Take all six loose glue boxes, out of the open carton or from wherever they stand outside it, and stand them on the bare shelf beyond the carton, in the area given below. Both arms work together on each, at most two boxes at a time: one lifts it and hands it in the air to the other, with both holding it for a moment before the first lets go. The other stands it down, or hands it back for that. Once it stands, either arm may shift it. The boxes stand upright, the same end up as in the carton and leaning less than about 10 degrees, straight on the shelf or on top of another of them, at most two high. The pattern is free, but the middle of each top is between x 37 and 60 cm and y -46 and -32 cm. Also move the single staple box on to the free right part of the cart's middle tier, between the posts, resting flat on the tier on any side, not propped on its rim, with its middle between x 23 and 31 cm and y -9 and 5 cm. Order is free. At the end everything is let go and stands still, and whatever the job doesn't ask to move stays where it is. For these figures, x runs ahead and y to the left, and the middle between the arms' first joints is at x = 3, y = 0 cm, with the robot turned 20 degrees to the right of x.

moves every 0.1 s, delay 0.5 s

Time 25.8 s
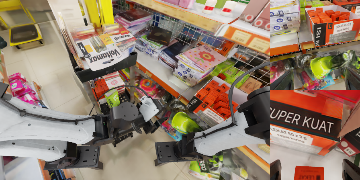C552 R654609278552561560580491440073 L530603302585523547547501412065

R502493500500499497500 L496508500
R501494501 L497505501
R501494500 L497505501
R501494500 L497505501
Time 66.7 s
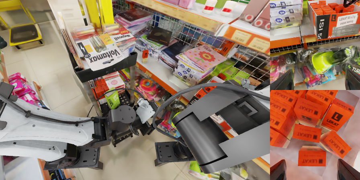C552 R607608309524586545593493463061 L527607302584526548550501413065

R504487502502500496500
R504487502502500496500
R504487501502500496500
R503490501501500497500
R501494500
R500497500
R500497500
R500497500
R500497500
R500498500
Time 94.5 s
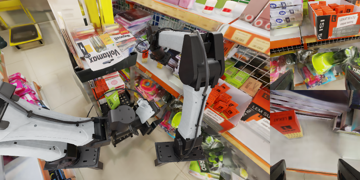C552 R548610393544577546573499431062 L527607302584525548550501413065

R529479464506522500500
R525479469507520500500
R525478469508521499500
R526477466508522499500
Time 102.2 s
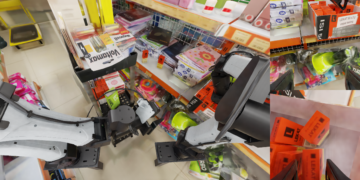C552 R610613318556581483447519417034 L527607302584525548550501413065

R500507499497500501500
R500506499
R501504499
hold
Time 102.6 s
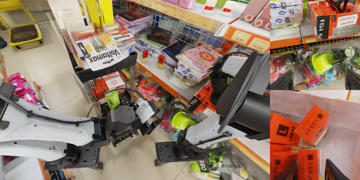C552 R610616317554582480447515417034 L527607302584525548550501413065

hold
hold
R501500500500500500495
R501500500499500500495
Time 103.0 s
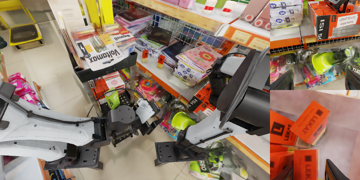C552 R610618317552582477447511416034 L527607302584525548550501413065

R501500500499500500490
R501499500500500500490
R496489496501499498490
R491481493502498496490
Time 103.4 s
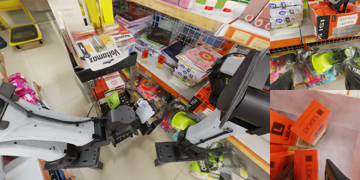C552 R610618317552582478447511416032 L527607302584525548550501413065

R485471487503493492490
R481466481503489489495
R487474483501491490495
R495476486498487491495
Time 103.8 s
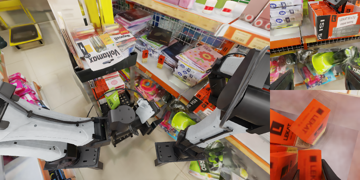C552 R610619317552582477447510416021 L527607302584525548550501413065

R498477486494482492505
R499473487493477492500
R501471491492474492500
R502475495490472493500
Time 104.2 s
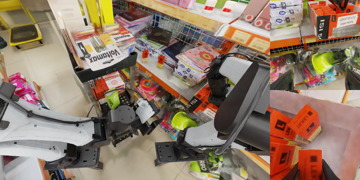C552 R605611315559580485453518414020 L527607302584525548550501413065

R501479496488471494500
R498483498489471495500
R495485500489470496500
R490487503490470497500
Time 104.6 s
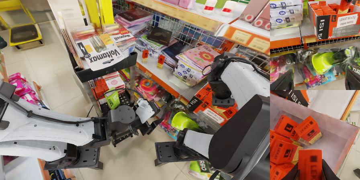C552 R604603312566575496469522407020 L527607302584525548550501413065

R487489505491470497500
R483489509494470497500
R481490510495470497500
R478491512495470498500
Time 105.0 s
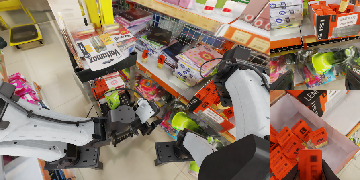C552 R604595312571570510497518402020 L527607302584525548550501413065

R476493513495469499500
R474493513496469500500
R473492514496468500500
R473490515497468500500
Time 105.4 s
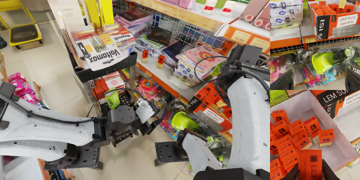C552 R600590313568569526524512404020 L527607302584525548550501413065

R473488515498468499500
R473486515499468499500
R473486515499468499500
R474486514500468499500
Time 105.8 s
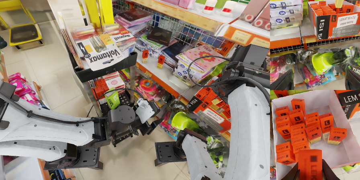C552 R594589316559571540549508413020 L527607302584525548550501413065

R475487514499469499500
R475490513499469499500
R474490513499469499500
R474491511499469499500
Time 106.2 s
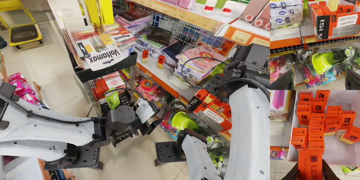C552 R587589319544574550572504431020 L527607302584525548550501413065

R474490512500469499500
R475490511500468498500
R474491510501468498500
R475491508502468498500 L511500507502499497500
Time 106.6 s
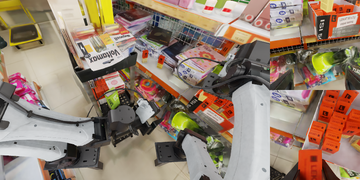C552 R580589322528577557588502453020 L527607302584525548550501413065

R474491507502468498500 L521499515504498495500
R476492506503469499500 L530502522505498494500
R477493505504469499500 L536495527507498491500
R482492504505476499500 L526493523505498493500
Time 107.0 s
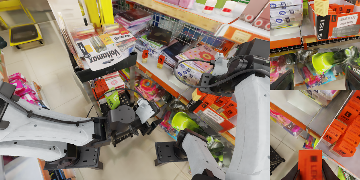C552 R574590324511581558598501479020 L527607302584525548550501413065

R483492503506476499500 L526495523505498494500
R482493500505475499500 L530491525506498491500
R485492501505479500500 L527492522506498493500
R486492501506480500500 L524497520505498495500
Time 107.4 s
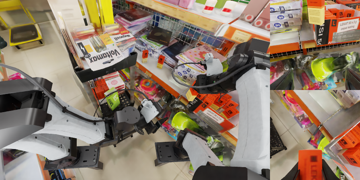C552 R568592325495584555600502507020 L534609305585518549550500414065

R486492500506482500500 L523493520505498493500
R486493499506482500500 L523493521505498493500
R488493500505485500500 L517496518504498495500
R488494499505488501500 L514495515504499496500
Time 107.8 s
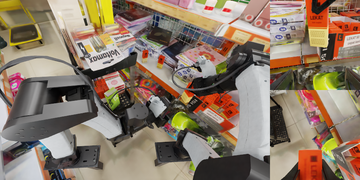C552 R563594324483585551596502529020 L543608312585508552553500415065

R487494499505490501500 L513494514504499496500
R487494498505491502500 L512494513504499497500
R487496497504493502500 L511495512503499497500
R486497497503493503500 L510495511503499497500
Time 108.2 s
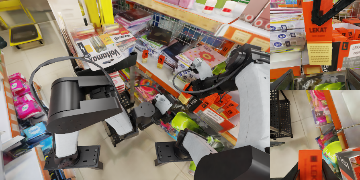C552 R560595323476585547590502543020 L550608317584500554554500416065

R486498496503493503500 L510495511503499497500
R486499496502493503500 L509495512503499497500
R487500496502494503500 L508495511503499497500
R488500496502495503500 L505496509502499498500
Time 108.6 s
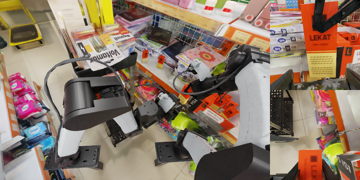C552 R559595323473585546587501549020 L554608320584496555555500416065

R490499497502496503500 L504496507
R490498497503496503500 L503496507
R491498498503496503500 L503495506
R491498498502496503500 L503496506
